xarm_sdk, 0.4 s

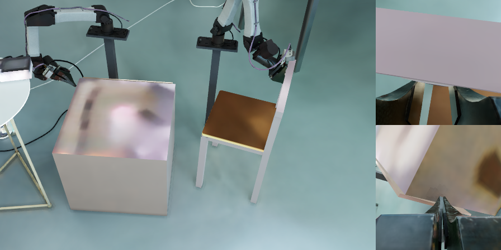R 232 -425 423, 55 79 -26, 51 -56 -65, 0. L 216 620 596, 3 88 -47, 100 -5 -2, 34. Camera 1708 303 1802, -68 -6 -73, -12 99 4
right.set_servo_cartesian([231.7, -425.2, 423.0, -111.8, -45.9, -18.6])
right.set_gripper_position(0)
left.set_servo_cartesian([215.6, 620.5, 595.6, -177.6, -62.3, 85.2])
left.set_gripper_position(328)

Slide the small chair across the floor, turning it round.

right.set_servo_cartesian([241.3, -423.8, 430.7, -116.4, -44.9, -21.2])
left.set_servo_cartesian([221.2, 620.3, 598.9, -180.9, -62.9, 86.7])
left.set_gripper_position(708)
